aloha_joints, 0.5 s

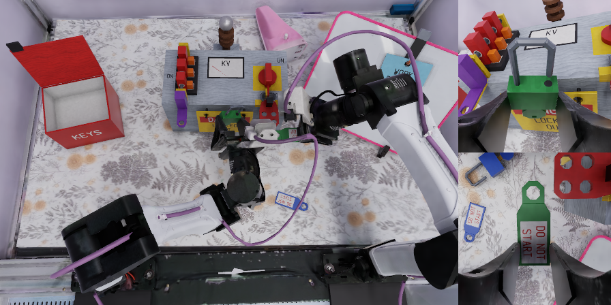R joints 16 91 82 -65 -36 -68, 292 -145 192, 6 62 -78, 100 -2 5, 33. L joints -65 106 52 65 -72 27, 321 15 208, 99 13 5, 14 -95 -29, 42. Camera 22 27 893, 31 -1 -95, -3 -100 0
[-1.138, 1.856, 0.905, 1.133, -1.263, 0.473, 0.47, 0.276, 1.580, 1.432, -1.143, -0.628, -1.194, 0.37]

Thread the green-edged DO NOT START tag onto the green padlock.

[-1.268, 2.036, 0.854, 1.345, -1.305, 0.257, 0.34, 0.276, 1.580, 1.432, -1.143, -0.628, -1.194, 0.26]
